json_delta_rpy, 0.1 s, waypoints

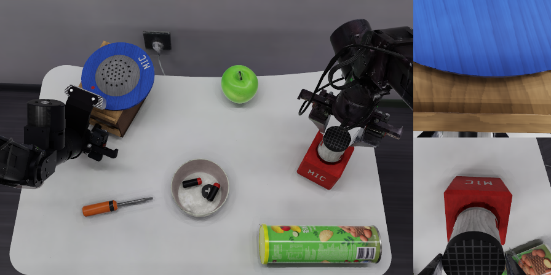R 360 -248 145, -1 -3 -100, -46 -89 3, 48. L 427 213 27, 63 -27 -72, -40 -92 0, 35. Camera 7 0 865, 43 -2 -90, 0 -100 2

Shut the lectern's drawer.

{"right": {"position": {"x": 0.3, "y": 0.0, "z": -9.7}, "rotation": {"roll": 0.1, "pitch": -0.6, "yaw": 0.2}, "grip": 0.43}, "left": {"position": {"x": 0.4, "y": 0.1, "z": 1.4}, "rotation": {"roll": -0.2, "pitch": -0.6, "yaw": 0.0}, "grip": 0.41}}
